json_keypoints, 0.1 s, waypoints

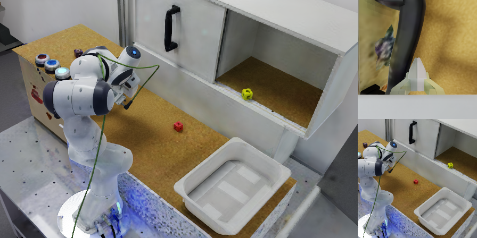R 326 324 114, 0 50 -87, 26 -84 -48, 0. Camera -566 -817 1186, 59 47 -65, 66 -75 6
{"arm": {"points": [325.9, 264.6, 218.0, 323.1, 332.7, 118.7, 328.2, 316.0, 109.1]}}

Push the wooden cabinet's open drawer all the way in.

{"arm": {"points": [325.0, 259.7, 221.1, 322.9, 327.9, 121.9, 327.9, 311.1, 112.3]}}
